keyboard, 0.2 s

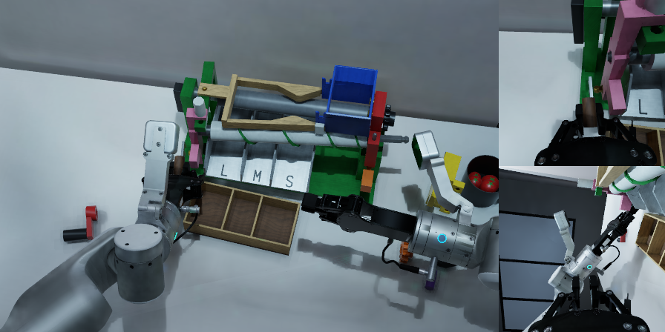R 84 869 432, -96 2 29, 7 99 15, 12. L -109 989 549, 10 55 83, 99 -6 -9, 15. Camera 1043, 0 87 49, 100 0 0

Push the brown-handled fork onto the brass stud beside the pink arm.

R> x1 L> d2 f1 s1 q1 x15
